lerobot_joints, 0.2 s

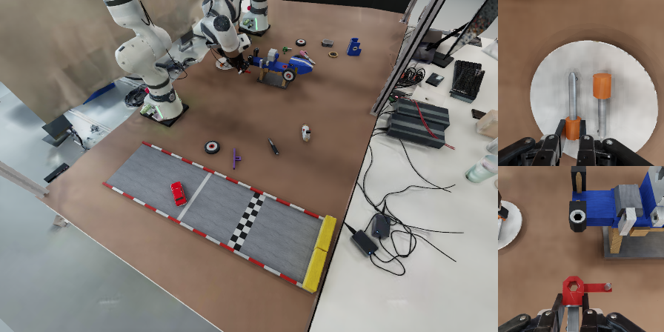R joints -6 -8 63 -155 80 156 -110, 240 -150 124, -4 47 -88, 100 9 0, 24. L joints -51 31 -39 -129 52 134 -40, 38 36 26, 25 10 -96, -97 0 -26, 18. Camera 846 -1128 869, -28 48 -83, 87 49 -2
{"right_j1.pos": -5.9, "right_j2.pos": -8.3, "right_j3.pos": 62.8, "right_j4.pos": -155.5, "right_j5.pos": 79.6, "right_j6.pos": 156.1, "right_j7.pos": -110.2, "right_grip.pos": 28, "left_j1.pos": -50.9, "left_j2.pos": 30.8, "left_j3.pos": -39.4, "left_j4.pos": -128.8, "left_j5.pos": 52.2, "left_j6.pos": 134.2, "left_j7.pos": -40.5, "left_grip.pos": 21}

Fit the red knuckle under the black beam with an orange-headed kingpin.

{"right_j1.pos": -5.6, "right_j2.pos": 1.0, "right_j3.pos": 65.0, "right_j4.pos": -151.4, "right_j5.pos": 80.6, "right_j6.pos": 164.0, "right_j7.pos": -111.6, "right_grip.pos": 0, "left_j1.pos": -50.9, "left_j2.pos": 30.8, "left_j3.pos": -39.4, "left_j4.pos": -128.8, "left_j5.pos": 52.2, "left_j6.pos": 134.2, "left_j7.pos": -40.5, "left_grip.pos": 0}
